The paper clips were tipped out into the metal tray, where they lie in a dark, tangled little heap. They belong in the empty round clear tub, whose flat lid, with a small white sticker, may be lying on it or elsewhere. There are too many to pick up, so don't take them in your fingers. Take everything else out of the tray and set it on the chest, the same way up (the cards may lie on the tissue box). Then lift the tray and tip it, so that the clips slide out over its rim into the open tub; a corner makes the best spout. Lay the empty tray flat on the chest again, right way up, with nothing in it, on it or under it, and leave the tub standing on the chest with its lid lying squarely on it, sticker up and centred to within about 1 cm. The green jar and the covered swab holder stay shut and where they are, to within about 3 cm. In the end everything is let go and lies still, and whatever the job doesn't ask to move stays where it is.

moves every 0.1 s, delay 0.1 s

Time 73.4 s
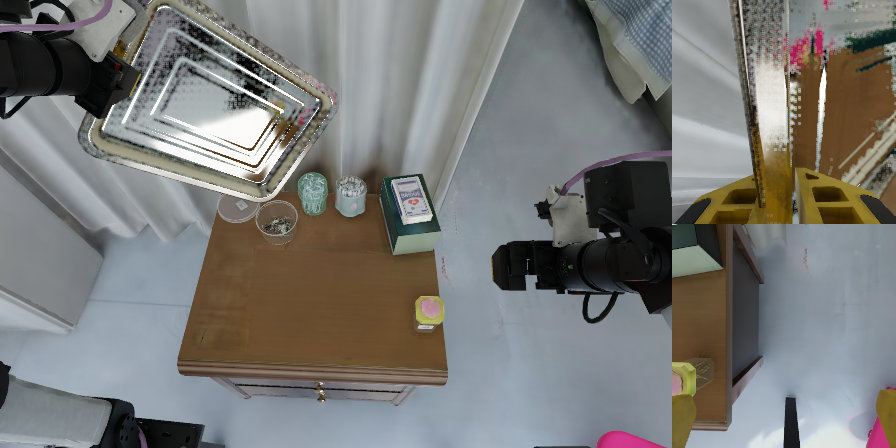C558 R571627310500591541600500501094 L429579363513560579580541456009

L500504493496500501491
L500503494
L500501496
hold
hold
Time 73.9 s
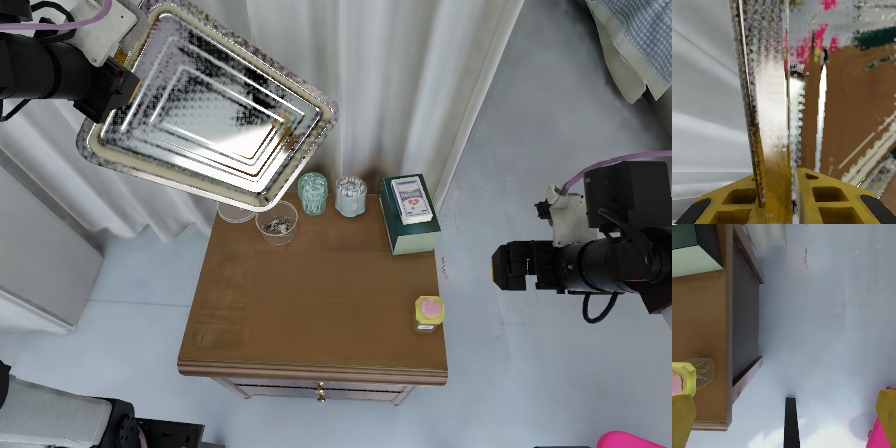C558 R571627310500591541600500501094 L429580361513563576579540454009

hold
hold
hold
hold
hold
hold
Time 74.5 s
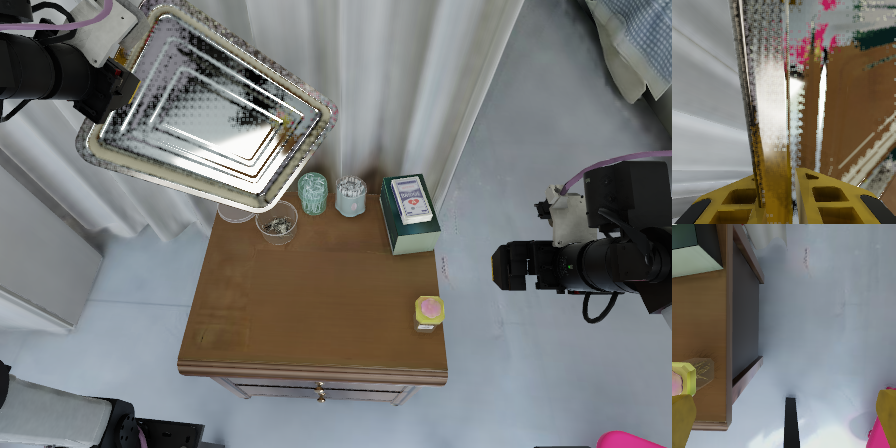C558 R571627310500591541600500501094 L429580361512563576579540454009

hold
L495491497500497498491
L490484494500493496491
L487484488497486494491
L487491483494480491491
L485504478490476490491
L484514475487473490491
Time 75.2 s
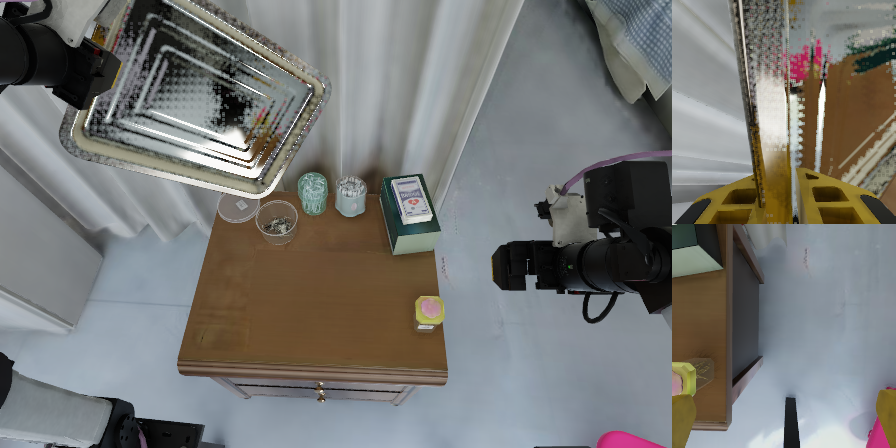C558 R571627310500591541600500501094 L426572357505562579587536466009

L486520471486473490491
L486519468487472490491
L485518465489471489491
L484514462491470489491
L484514455493472488491
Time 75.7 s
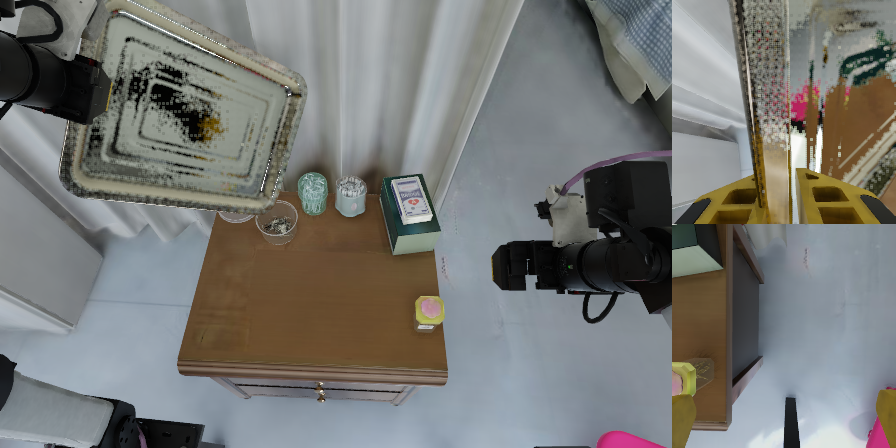C558 R571627310500591541600500501094 L422578348491573568597523489009

L485516449493474487491
L488516457493480489491
L491521458492484489491
L493527461491487487491
L494533459489489486491
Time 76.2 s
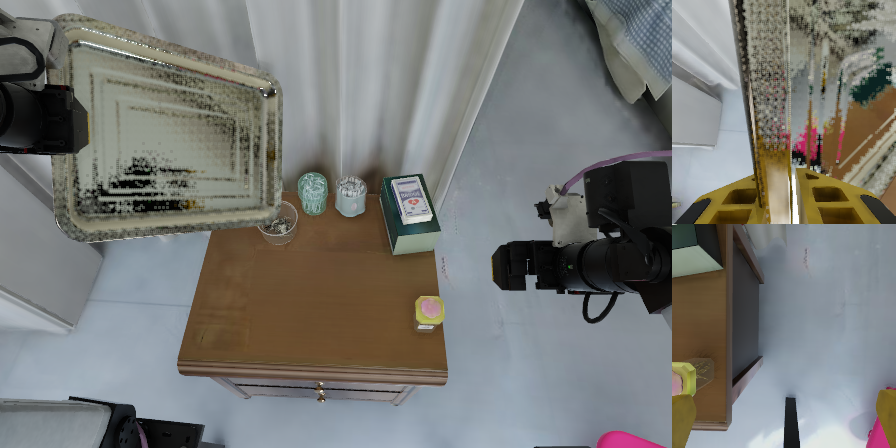C558 R571627310500591541600500501094 L419581333487578561599509509009

L496535459489494484491
L501537461489499482491
L505535468490502483491
L513537475490509482491
L519540480489514480491
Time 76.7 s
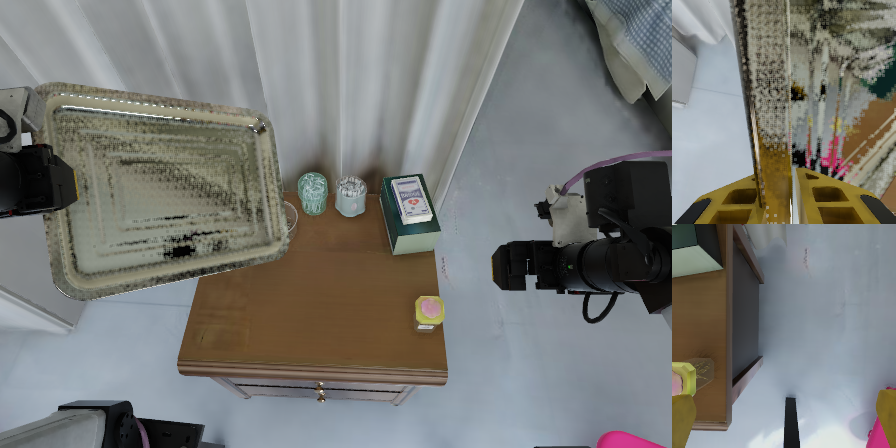C558 R571627310500591541600500501094 L416592320498586551599494515009

L524546481487518478491
L528547482487520477491
L532546484488521476491
L535545483488521475491
L531531485491516479491
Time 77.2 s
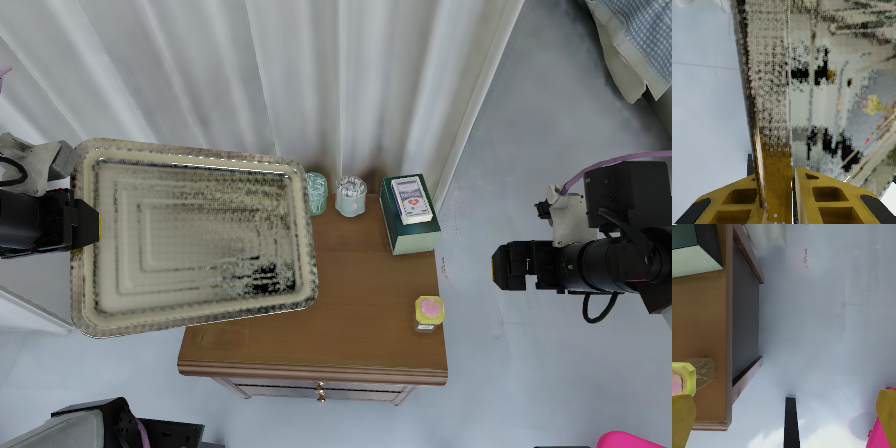C558 R571627310500591541600500501094 L420610315522591536597476502009

L533530484490515478491
L534533484488514477491
L532532483487512478491
L533537480484511477491
L535538479482511476491
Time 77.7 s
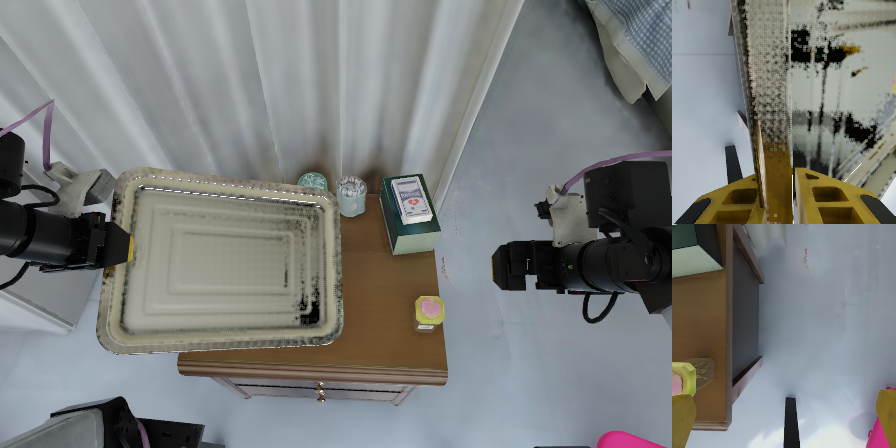C558 R571627310500591541600500501094 L425621314536589526593464492009

L534534479483510476491
L535536477481509475491
L537536475480509474491
L537532474480508475491
L538533471479508474491
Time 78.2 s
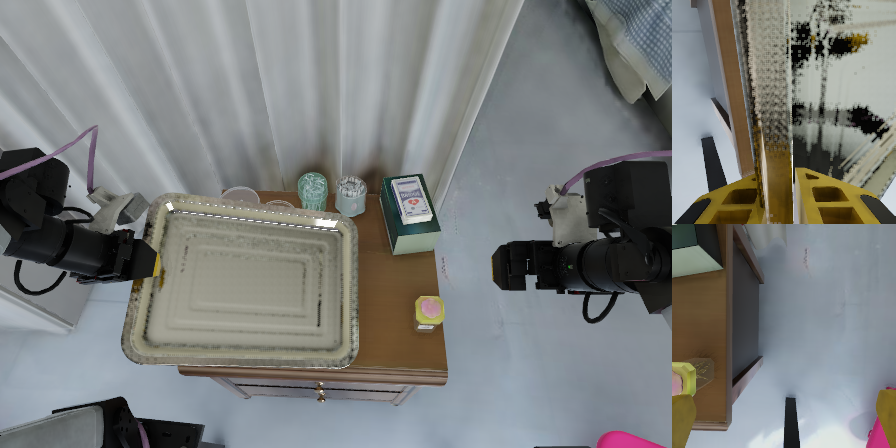C558 R571627310500591541600500501094 L431636314549587511587452491009

L539532470479507474491
L539531468478506474491
L539533466477505475491
L538532465477505475491
L535525466479503477491
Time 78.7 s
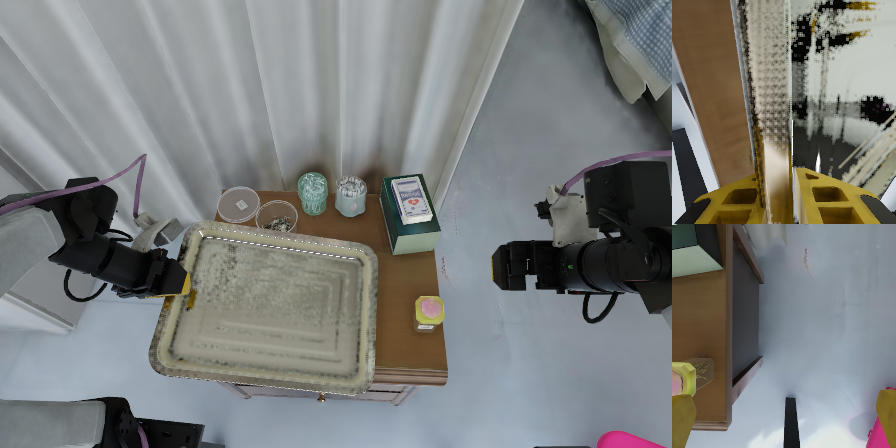C558 R571627310500591541600500501094 L437653312558582497581442491009

L530525467481502479491
L525525468484500481491
L520526468485500484491
L516526466485500487491
L509525468486502493491
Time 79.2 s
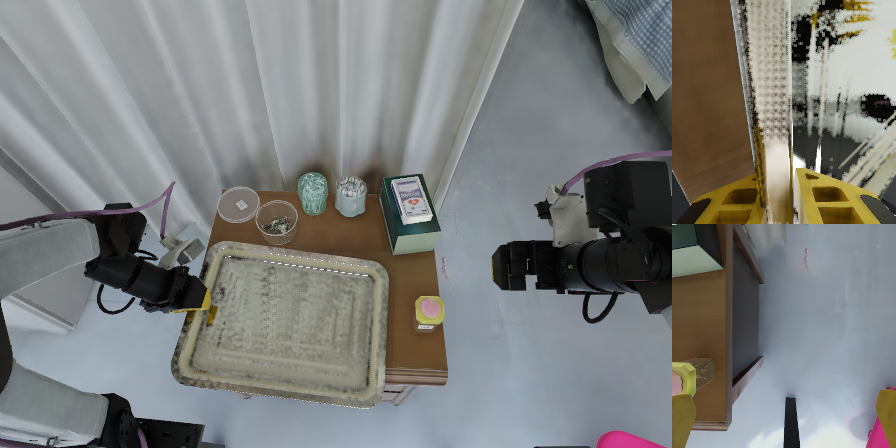C558 R571627310500591541600500501094 L441666311564576492576435492009

L503527468487503498491
L501522467486503500491
L499517466486503501491
L500512466486503502514
L500509466486503503513
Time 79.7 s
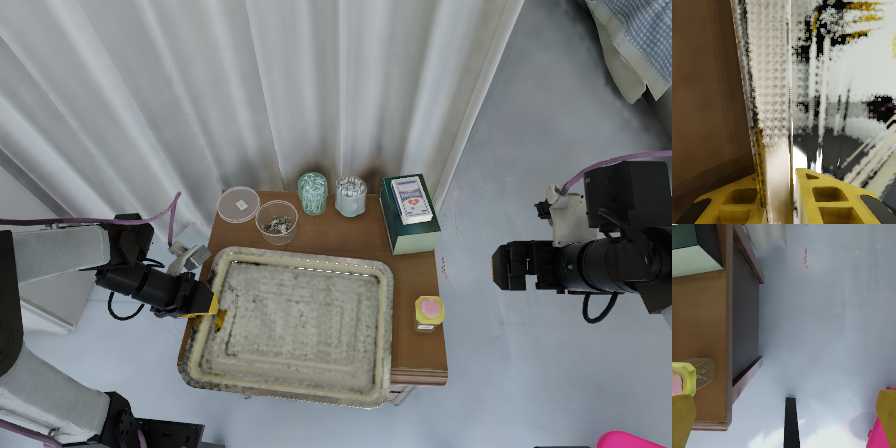C558 R571627310500591541600500500094 L443670311567574492573432492010

L501506465486503503523
L502503462484502502513
L491504463484502502508
L479505464483502502500
L469495465483503501500
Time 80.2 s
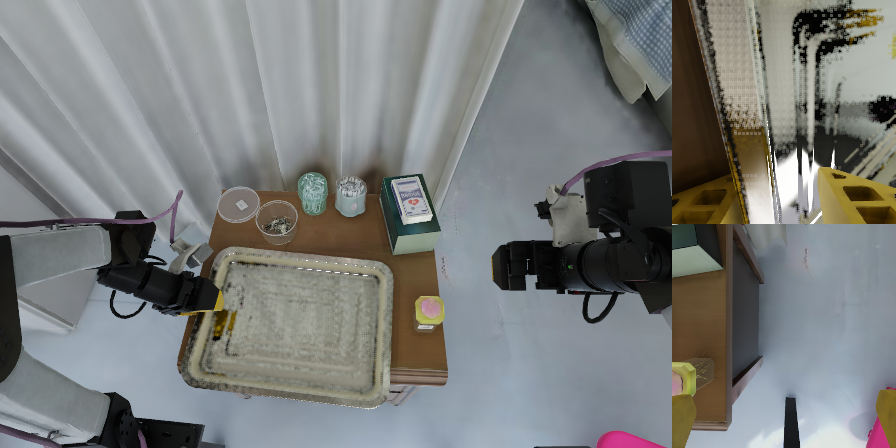C558 R571627310500591541600500500094 L442669313567574495574433490033

L466484464482504499500
L476468459481506497500
L487457454479507495500
L500466450478507494500
L507477449478506493500
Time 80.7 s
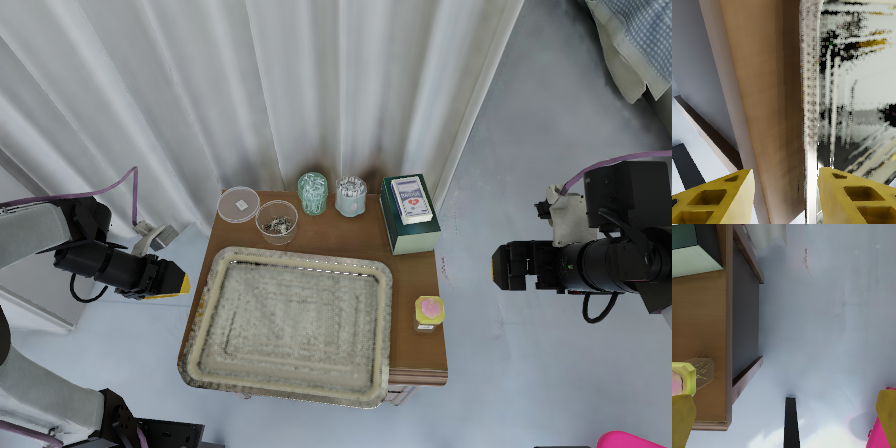C558 R571627310500591541600500500094 L428659318563578499577437488033

L511490450478505493500
L511495453478504493500
L510496457480503494500
L509496459480503494500
L509496461481502494500
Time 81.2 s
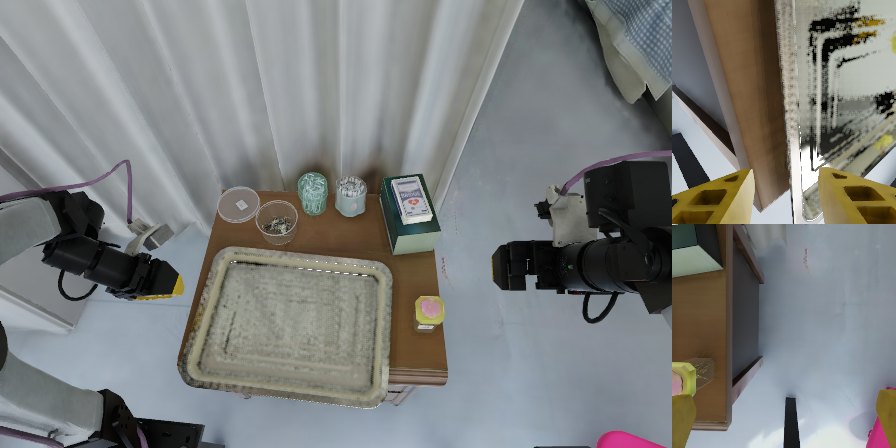C558 R571627310500591541600500500094 L429657314564577494576436488033

L509496465483501494500
L509496471485501495500
L507495478488500496500
L506495485490500497500
L505495489493500497500
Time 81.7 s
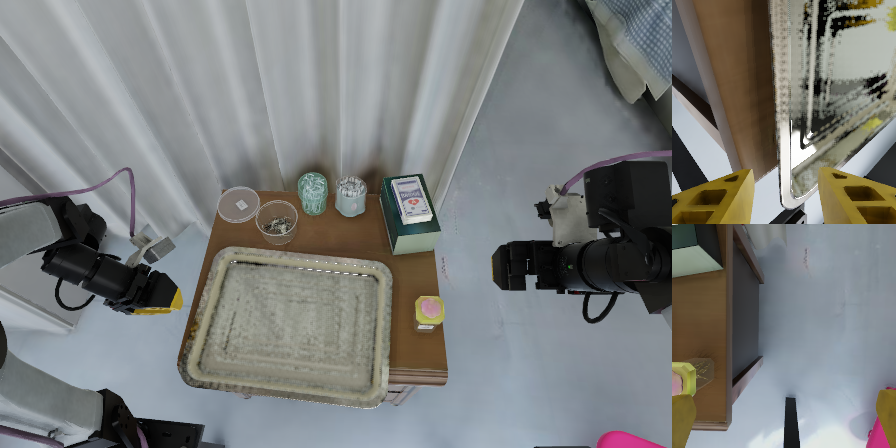C558 R571627310500591541600500500094 L430657307566574485574433494033

L503497492495500498500
L502497496497500499500
L501498498
hold
hold
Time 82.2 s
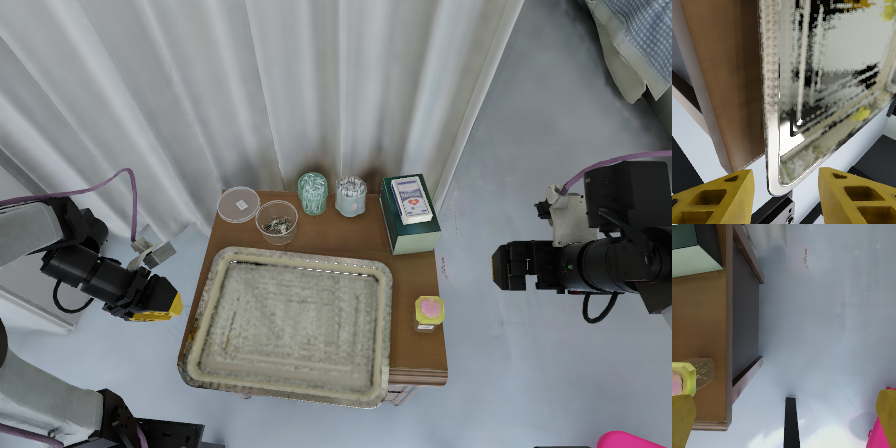C558 R571627310500591541600500500094 L430656305567572481573432498033

hold
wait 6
L501502515504504503509
L502503528508509507509
L503505541511514510515
L503506548514516512510
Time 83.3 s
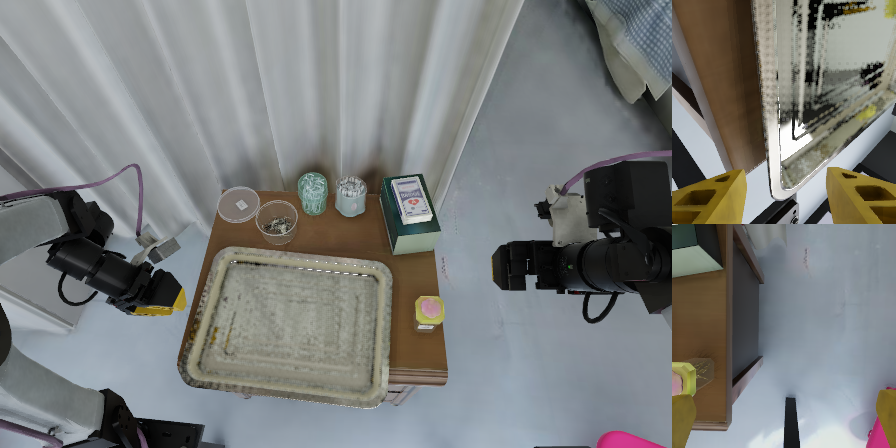C558 R571627310500591541600500500094 L432656310562575479575435488046

L502507549514515513514
L502508549514515513509
L502508549514516513513
L501508550515516513509
L501508551516517513512
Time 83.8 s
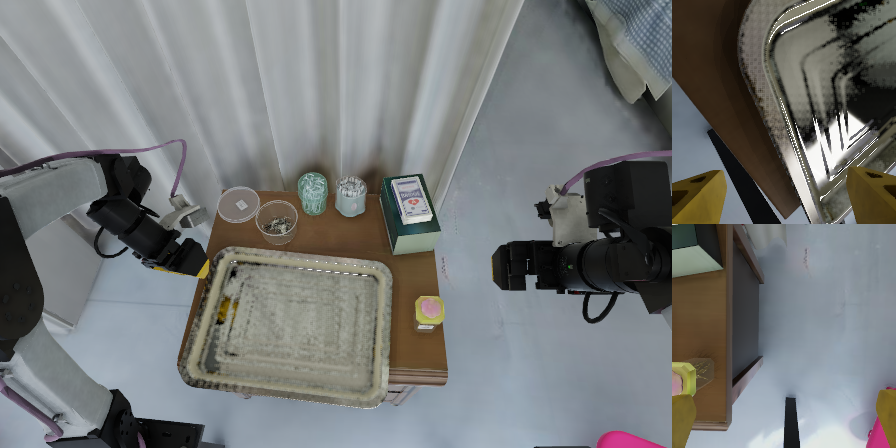C558 R571627310500591541600500500094 L435659328547586480577449462067

L501507551516517514508
L501507552516518514510
L502507552517518514507
L501507553517518513509
L501507553517518513506
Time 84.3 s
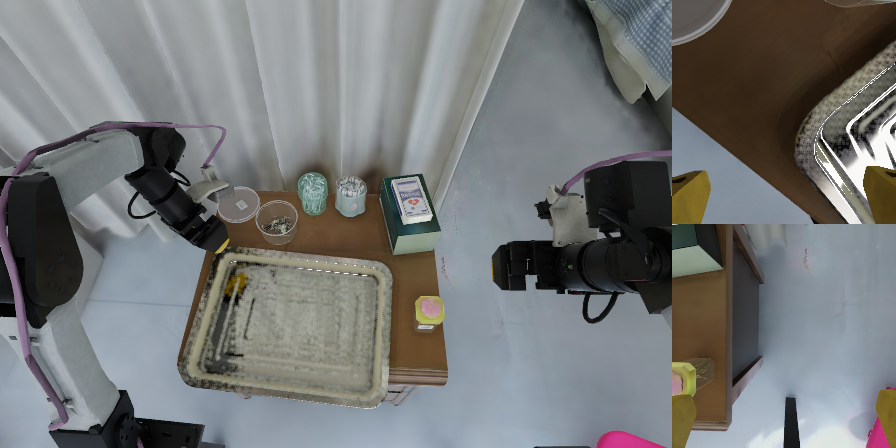C558 R571627310500591541600500500094 L439661346530595488572469438082

L501506555517518513508
L502506555518519514505
L503505554518518513506
L502505553517518513500
L500503539513512509500
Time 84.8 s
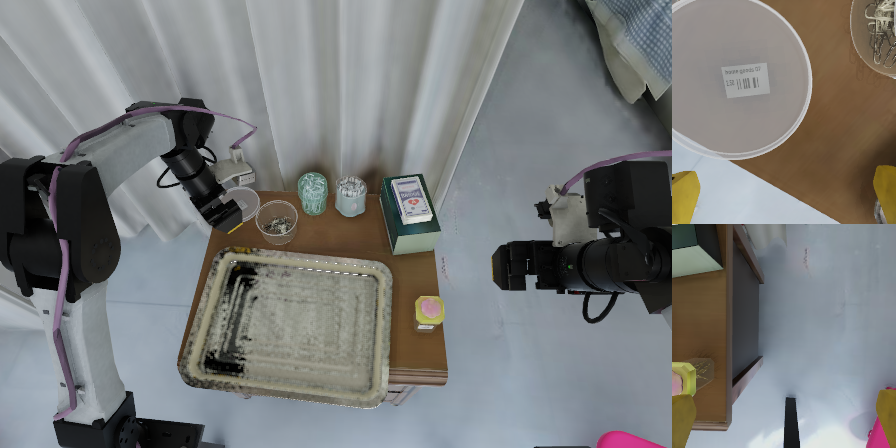C558 R571627310500591541600500500094 L442663363516599500558491419092

L498502525509507506500
L497501514506504504500
L498500511505502502500
L499500510504502501500
L500500510504501501500
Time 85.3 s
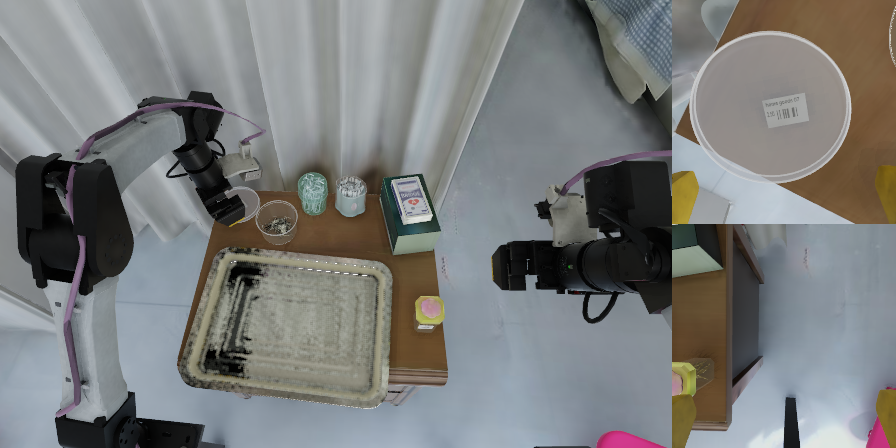C558 R571627310500591541600500500094 L441664367511599504554497416092

L500500509503501501500
L500500508
L500500505
hold
hold
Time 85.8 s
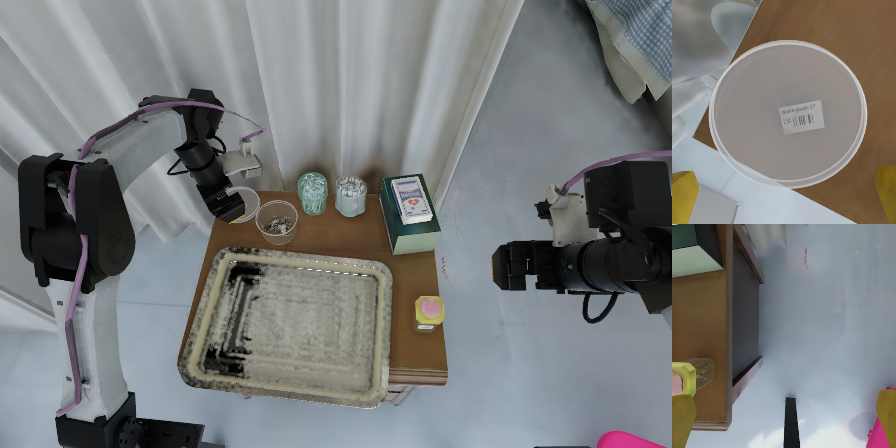C558 R571627310500591541600500500094 L441664370511599507553500415092

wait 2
L501507499
L501512499
L501516498
L500519495
L500517494
L500515495
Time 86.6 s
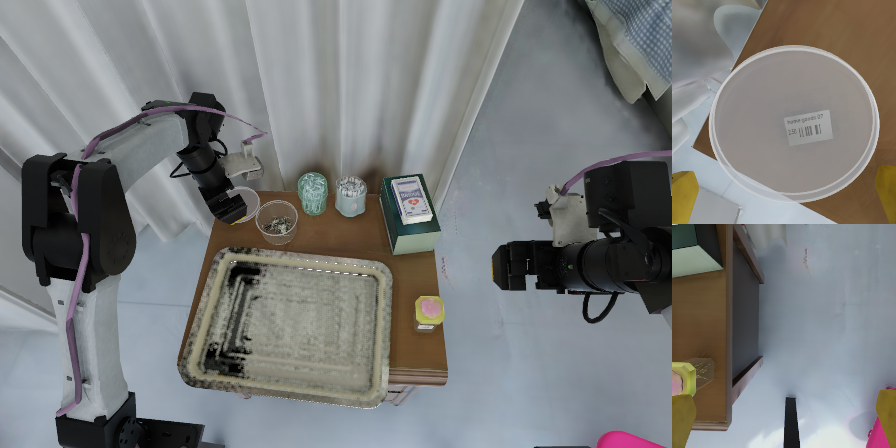C558 R571627310500591541600500500094 L441667370511599508553501415092

L500514496
L500514495
L500516494
L500514494
L500511494
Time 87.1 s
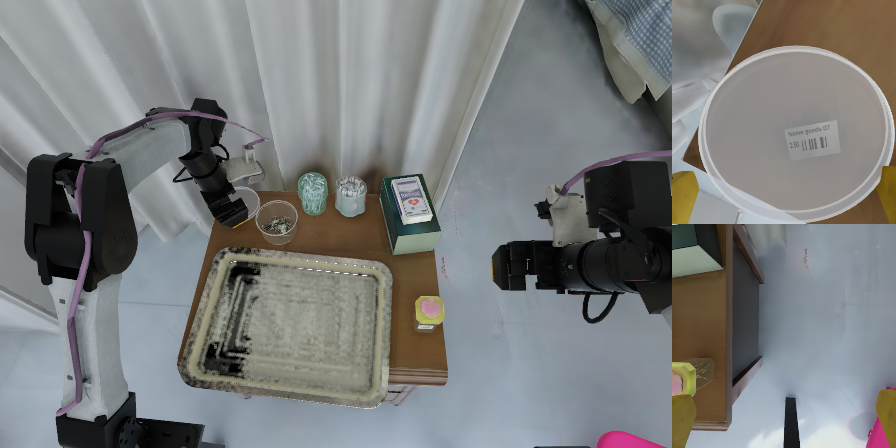C558 R571627310500591541600500500094 L441670370511599508553501415092

L500510495
L500509494
L500507494
L500506494498500500495
L500503496499499500495
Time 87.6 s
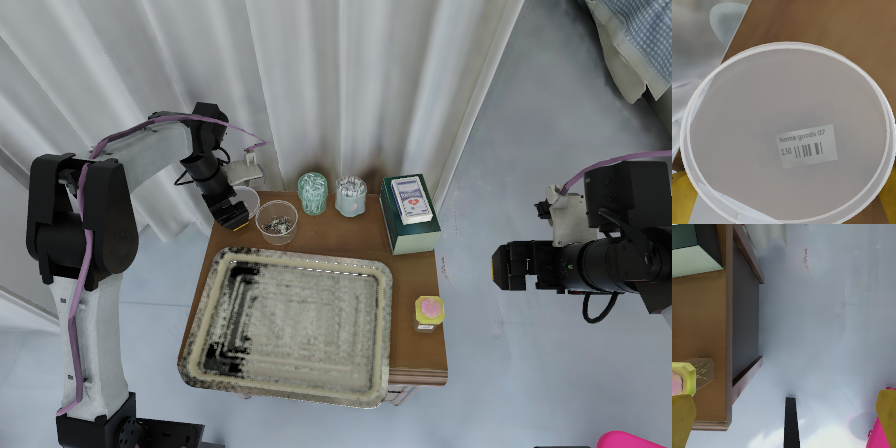C558 R571627310500591541600500500094 L441672370511599507553500415091

L500502498500499500490
L499502498500499500490
L498502498500499500490
L498502499500499500490
L498502499500499500495
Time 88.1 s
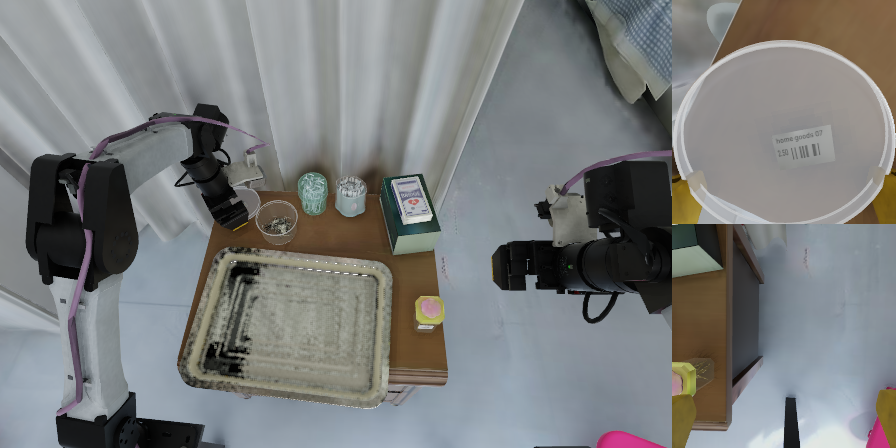C558 R571627310500591541600500500094 L442672369511599507553500415083

L498502499500499500495
L498502499500499500495
L499502499499500501505
L499502499
L499502499
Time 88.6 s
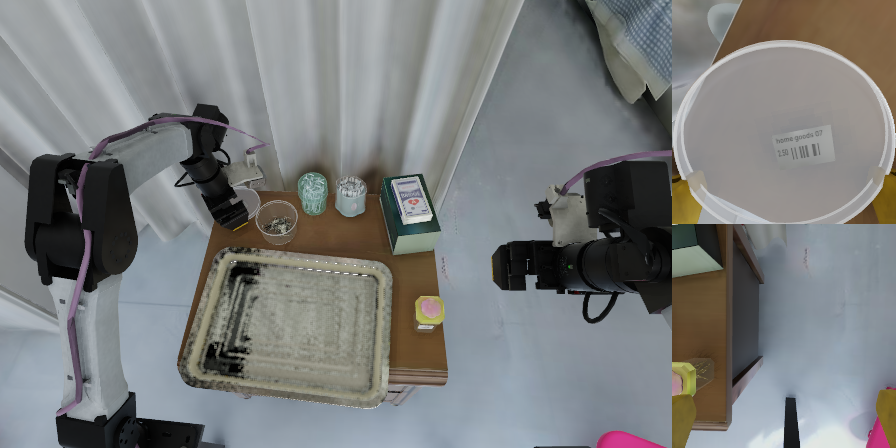C558 R571627310500591541600500500094 L442672369511599507553500415083

L498502499
L498502499
L499501499
L499501499
L499501499
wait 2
L500484500
L500466499
L500445499
L501427500
L516430491503504498500
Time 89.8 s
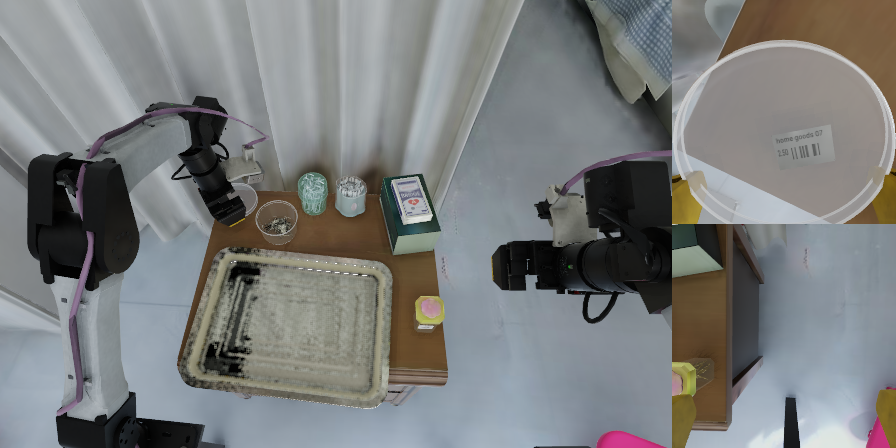C558 R571627310500591541600500500094 L441664370509599505553500415083

L529439479502509498500
L540457468500513498500
L545465469502514498500
L542470473504514497500
L535478477504512497500
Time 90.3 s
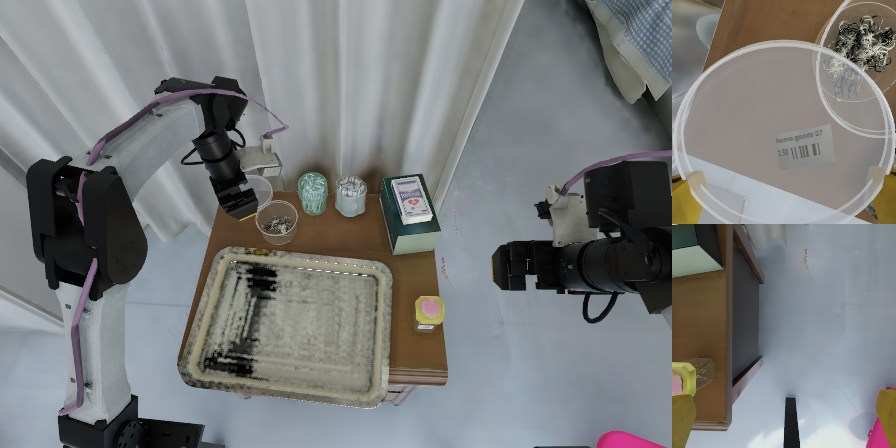C558 R571627310500591541600500500094 L454654361509600501540498409083

L530482482505510496500
L525484487506509496500
L522483491507507496500
L517479498508505495500
L511481501508503495500
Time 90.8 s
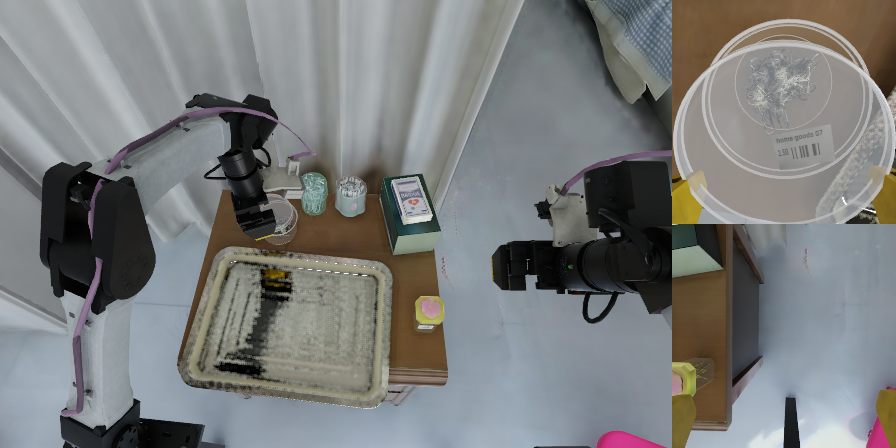C558 R571627310500591541600500500094 L463657354507600497530495405083

L506483503508502495500
L505485503507502495500
L505485504507502495500
L505487504507501495500
L505489503507501495500
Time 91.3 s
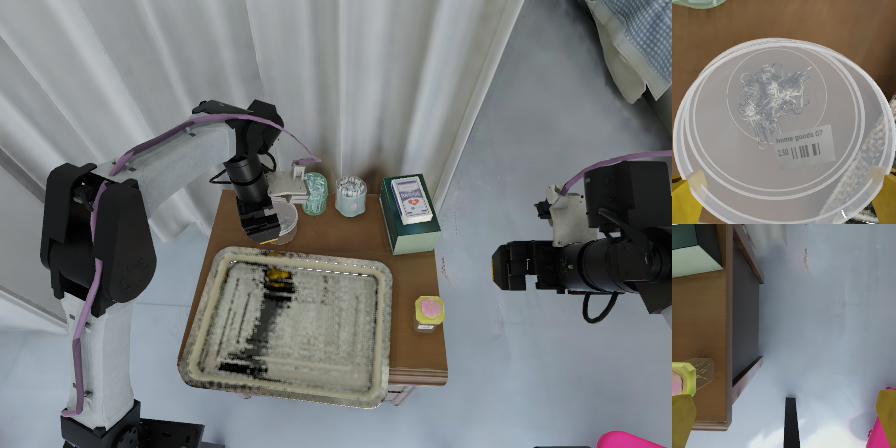C558 R571627310500591541600500500094 L464659354508600499529496404083

L505492503506501496500
L505491503505501496500
L505490503504501496500
L504490503504501496500
L504490502504501496500
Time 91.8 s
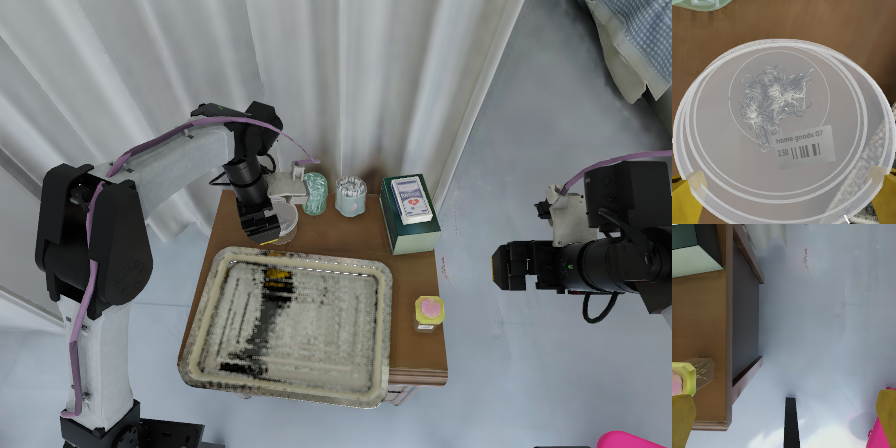C558 R571627310500591541600500500094 L464659354509600500529498404083

L505490502504501496500
L505490502504501496500
L504490503504501497500
L504490502503501497500
L504490502503501497500
L502490500
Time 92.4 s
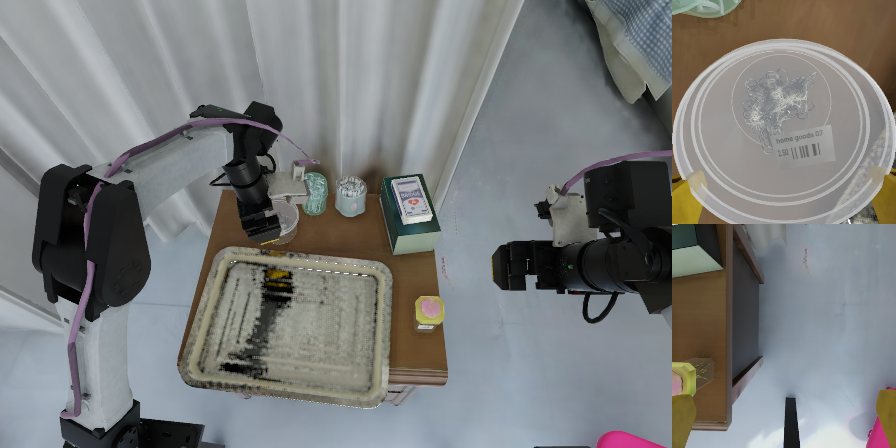C558 R571627310500591541600500500094 L465659354511599503528499404083

L501492500
L500495500
hold
hold
hold
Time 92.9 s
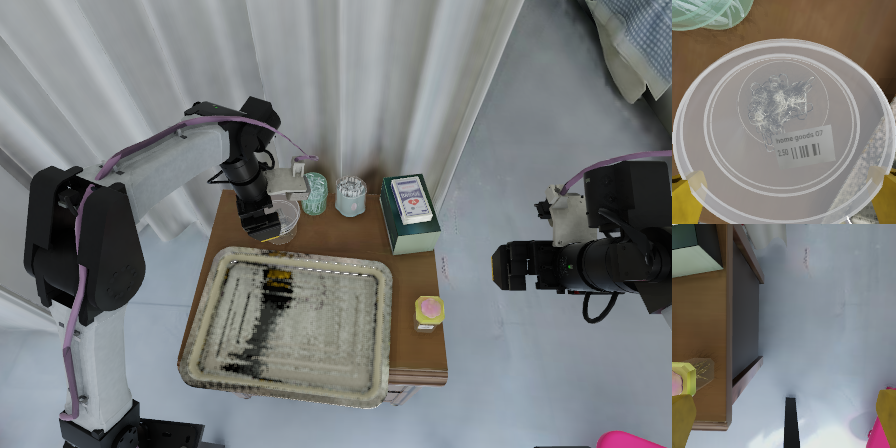C558 R571627310500591541600500500094 L465657354513599504528501404083

L499504500
L499507501
L499508501
L499510501
L499513501
L499512501
L499510501
L499508501
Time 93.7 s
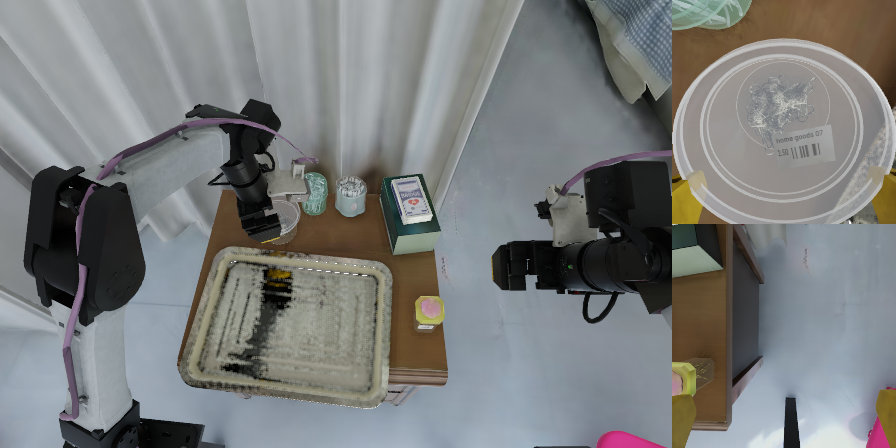C558 R571627310500591541600500500094 L465658355513599505527501404083

L499508500
L499508500
L499508500
L499507500
L499507500
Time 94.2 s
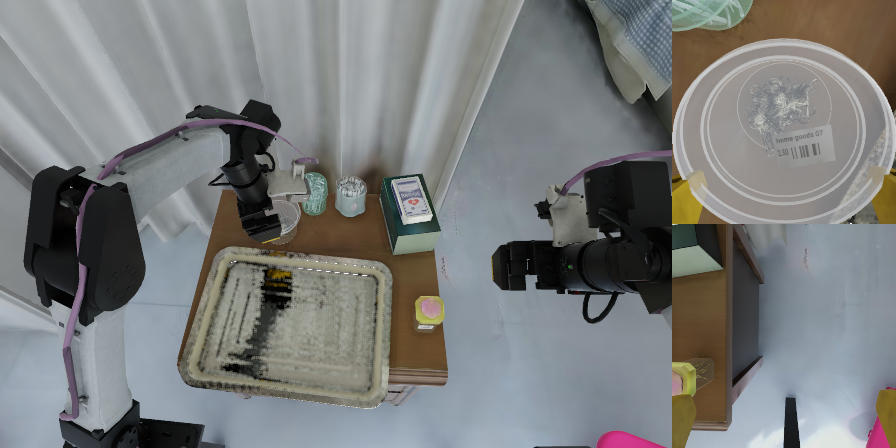C558 R571627310500591541600500500094 L465658355513599505527501404083

L499506500
L499506500
L499505500
L499502500
hold
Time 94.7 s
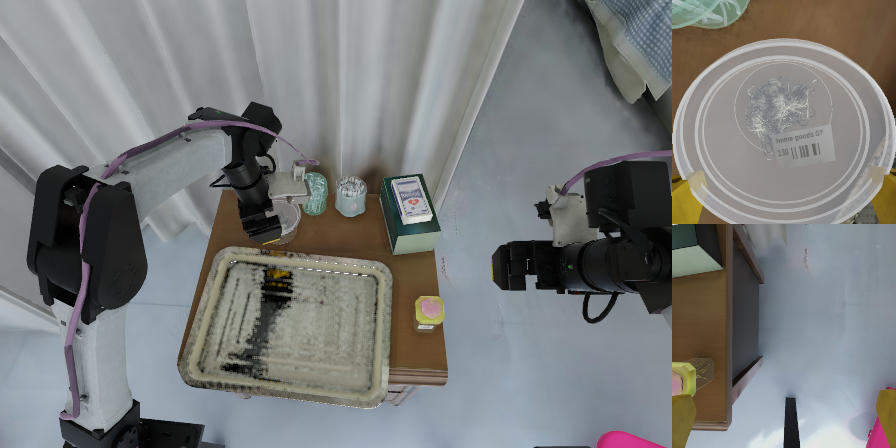C558 R571627310500591541600500500094 L465659355513599504527501404083

hold
L499501500499499500514
L499501500499499500511
L500501500500499500508
L500498500
L501482500
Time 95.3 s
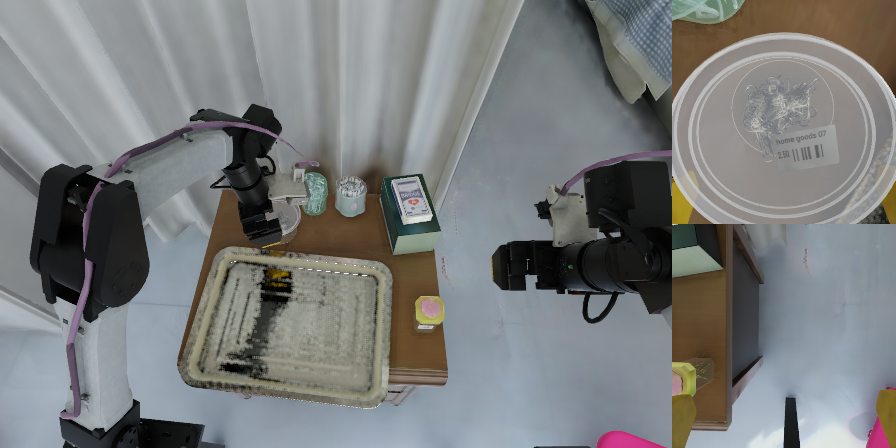C558 R571627310500591541600500500094 L465661355512599503528500404093

L501468500
L491455495503500499500
L481448490505500499500
L465453479508500498500
L455458473510500497500
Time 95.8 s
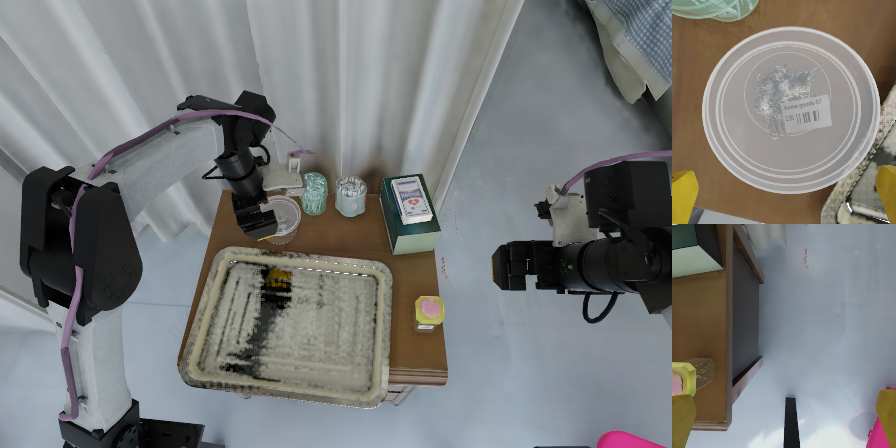C558 R571627310500591541600500500094 L460651354513599506529502404093

L451465470512501498500
L454469477515503497500
L461473482516504498500
L465475485515504498500
L480480493512504499500
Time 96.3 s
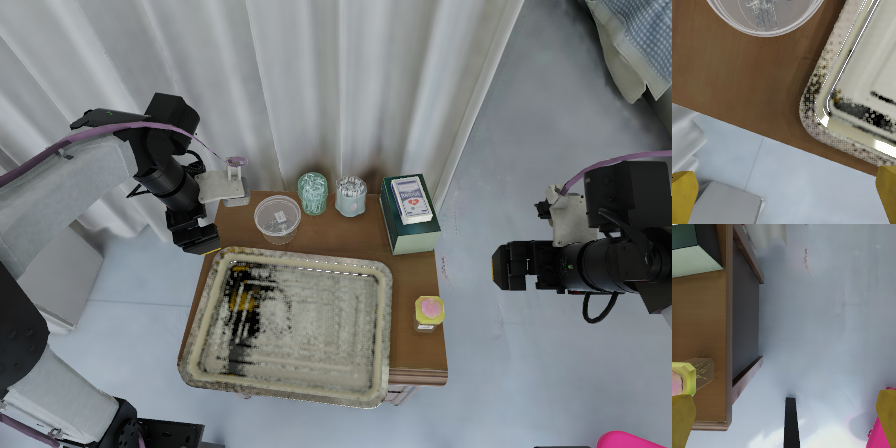C558 R571627310500591541600500500094 L439642341515597517532511406093

L493485499509504499500
L502490503506504499500
L503493502504503499500
L504493501504503499500
L504493501504503499500
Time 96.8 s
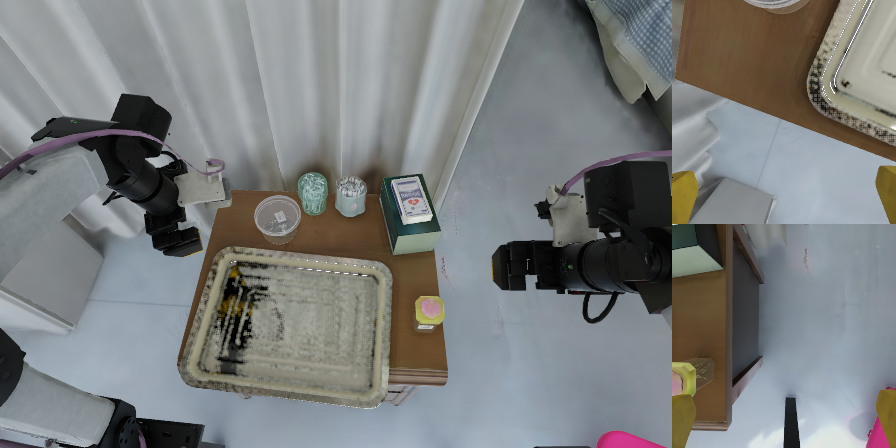C558 R571627310500591541600500500094 L436640341516597521530516406093

L503493501503502499500
L502494501
L501496500
L501498501
L500498501
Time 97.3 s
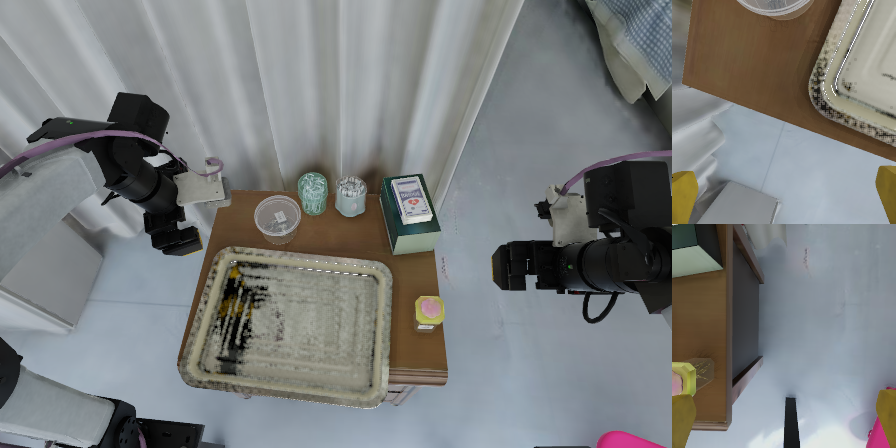C558 R571627310500591541600500500094 L437638341517596523529518406093

hold
hold
hold
hold
hold
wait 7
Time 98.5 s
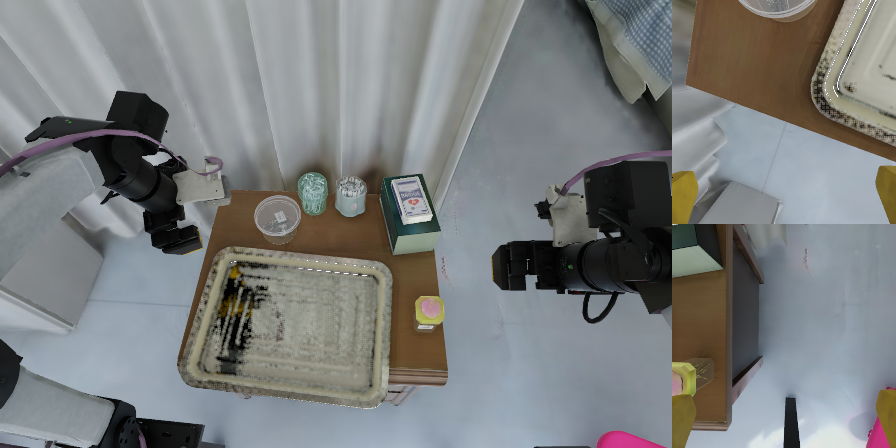C558 R571627310500591541600500500094 L437638342517596524529518406093

done
